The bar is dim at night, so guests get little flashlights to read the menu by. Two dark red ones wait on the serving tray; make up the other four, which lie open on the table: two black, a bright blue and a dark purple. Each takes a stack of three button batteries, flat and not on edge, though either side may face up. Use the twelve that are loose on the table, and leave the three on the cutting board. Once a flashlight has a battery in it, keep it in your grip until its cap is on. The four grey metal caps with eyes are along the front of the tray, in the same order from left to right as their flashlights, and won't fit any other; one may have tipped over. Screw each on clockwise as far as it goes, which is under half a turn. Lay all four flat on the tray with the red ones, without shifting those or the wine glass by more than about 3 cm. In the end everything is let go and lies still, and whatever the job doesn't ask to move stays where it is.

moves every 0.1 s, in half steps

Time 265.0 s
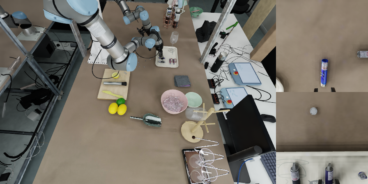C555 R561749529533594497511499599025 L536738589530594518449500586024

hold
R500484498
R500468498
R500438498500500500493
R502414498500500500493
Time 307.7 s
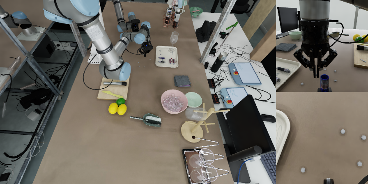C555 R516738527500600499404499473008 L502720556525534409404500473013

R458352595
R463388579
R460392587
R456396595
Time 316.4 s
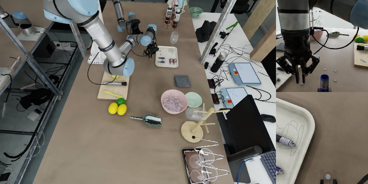C555 R530747529500600499404500473018 L502720556525534409404500473013

R500528498
R500520498
R500516498
R500512498
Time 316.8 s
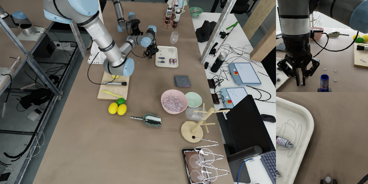C555 R530749529500600499404500473018 L502720556525534409404500473013

R500510498
R500508500
R500506500
hold
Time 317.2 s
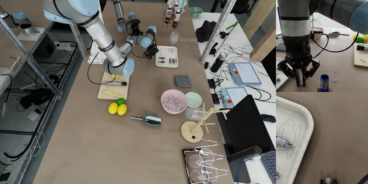C555 R530750529500600499404500473018 L502720556525534409404500473013

hold
R500502498500500500482
R500500498500500500482
R500500498500500500482
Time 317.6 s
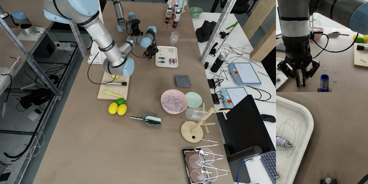C555 R530751529500600499404500473013 L502720556525534409404500473013

hold
R500500498500500500493
R500500498500500500493
R500488498500500500493
R500476500
R493446509
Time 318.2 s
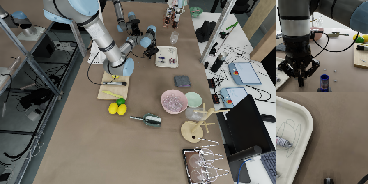C555 R530750529500600499404500473007 L502720556525534409404500473013

R487418515
R470388534
R455366549
R439354570
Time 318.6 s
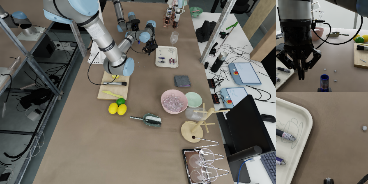C555 R527738532500600499404499473007 L502720556525534409404500473013

R423352583
R436388568
R431392575
R425394581
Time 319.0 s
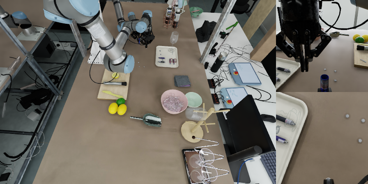C555 R519723541500600499404499473007 L502720556525534409404500473013

R414388594
R405384605
R423410583
R433422575
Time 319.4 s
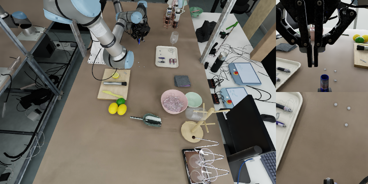C555 R508711552500600499404499473007 L502720556525534409404500473013

R440434564
R457452547
R470466534
R483480519
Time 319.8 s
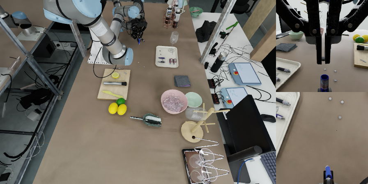C555 R503705557500600499404499473007 L502720556525534409404500473013

R491488511
R494492506
R498494504
R498496504
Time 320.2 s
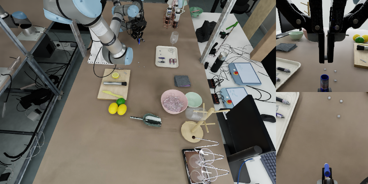C555 R502704558500600499404499473007 L502720556525534409404500473013

hold
hold
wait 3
R502518500
R502546500
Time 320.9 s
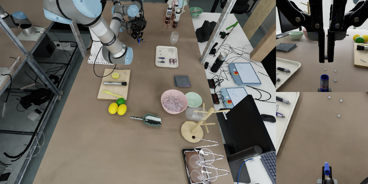C555 R502704559500600500404500473007 L502720556525534409404500473013

R502562500
R500556498
R500542498
R500526498
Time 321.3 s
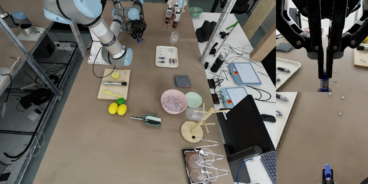C555 R502709559500600500404500473007 L502720556525534409404500473013

R500516498
R500510496
R500506496
R500504496
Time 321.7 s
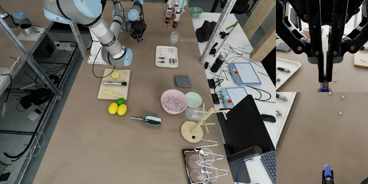C555 R502711559500600500404500473007 L502720556525534409404500473013

hold
hold
hold
hold
hold
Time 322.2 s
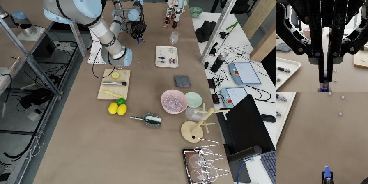C555 R502711559500600499404500473007 L502720556525534409404500473013

R500498502500500500514
R500498500500500500511
R500498502500500500511
R500498502500500500511
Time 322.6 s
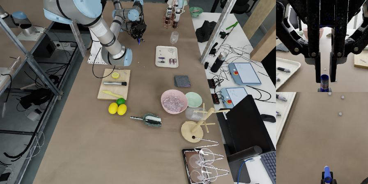C555 R502711559500600499404499473016 L502720556525534409404500473013

R500482502
R500464502
R500432502
R502404502
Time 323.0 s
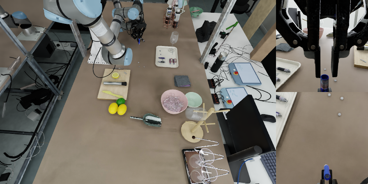C555 R502709559500600499404499473018 L502720556525534409404500473013

R502418500
R502438500
R502462500
R502480500
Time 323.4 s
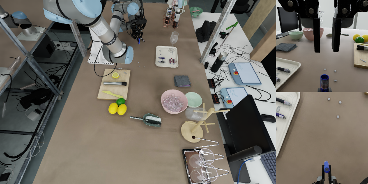C555 R502700559500600499404499473018 L502720556525534409404500473013

R502490500
R502494500
hold
hold
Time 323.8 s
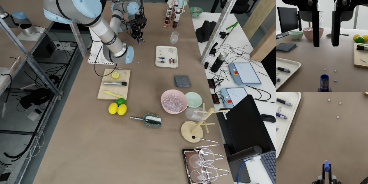C555 R502698559500600499404499473018 L502720556525534409404500473013

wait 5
R500504500
R500504498
R500504498
hold
hold
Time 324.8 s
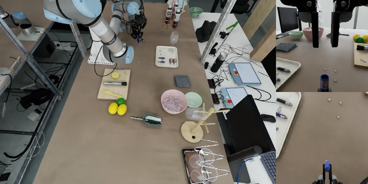C555 R502698559500600499404500473018 L502720556525534409404500473013

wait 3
R508506501
R532522506500502500500
R569550509500506500500
R613578509500510500500
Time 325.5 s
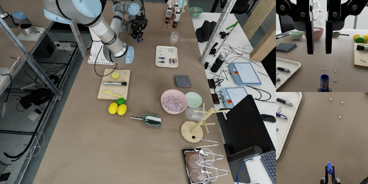C555 R505702559500600499403499474018 L502720556525534409404500473013

R654604502500514500500
R690626487500516500500
R712638468500518500500
R670608469500514500500
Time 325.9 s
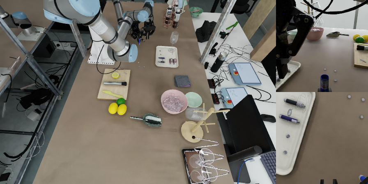C555 R526716558499600499402499480018 L502720556525534409404500473013

R675608450500514500500
R670602437500514500500
R669598423502514500500
R655588420502514500500
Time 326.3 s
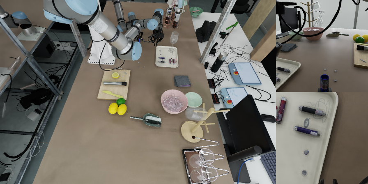C555 R546730551499600498401499486018 L502720556525534409404500473013

R622566432502510500500
R583542452502508498500
R550522473
R527508486
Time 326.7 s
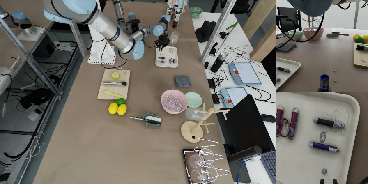C555 R557737544499600499401499490018 L502720556525534409404500473013

R516500495
R508496499
R506496502
R502496502
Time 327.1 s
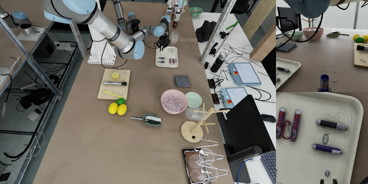C555 R559737544500600499400500491018 L502720556525534409404500473013

R500496502
hold
hold
hold
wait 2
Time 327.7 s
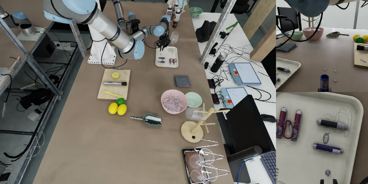C555 R559736544500600499400500491018 L502720556525534409404500473013

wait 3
R498514500500494502500
R498526500500490502500
R500526500500490502500
R500534502500490500500
R500536504500490500500
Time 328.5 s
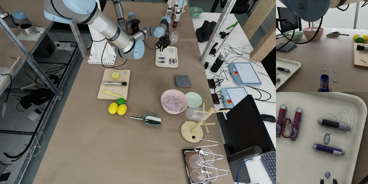C555 R559739544499600499401499487018 L502720556525534409404500473013

R500542502500490500500
R500540502500490500500
R500540502500494500500
R500538502
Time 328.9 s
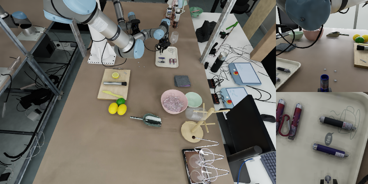C555 R559744544499600499401499483018 L502720556525534409404500473013

R500534502
R500528502
R500522502
R500516502
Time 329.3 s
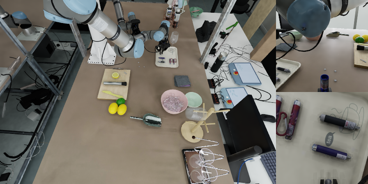C555 R559747543499600499401499483018 L502720556525534409404500473013

R498512502
R500508504
R500506504
R500504504
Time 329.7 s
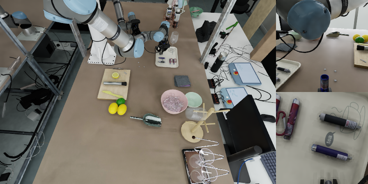C555 R559749544499600499401499483018 L502720556525534409404500473013

hold
hold
R500500502500500500482
R500500500500500500482
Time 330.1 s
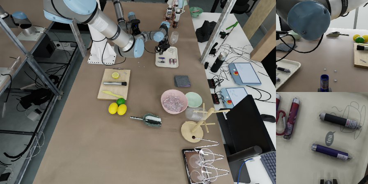C555 R559749544499600499401499483018 L502720556525534409404500473013

R500500500500500500482
hold
hold
hold
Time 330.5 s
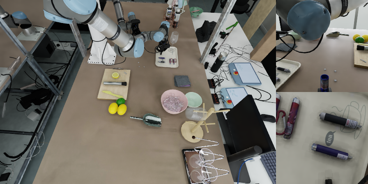C555 R559749544499600499401499483002 L502720556525534409404500473013

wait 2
R496488500
R492478503
R472452506
R452434507
R423410515500502500499
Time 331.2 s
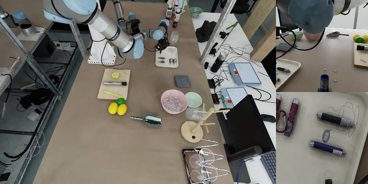C555 R556744545499600499401499483002 L502720556525534409404500473013

R397394521500504500499
R375384524
R362380527500506500499
R391408519
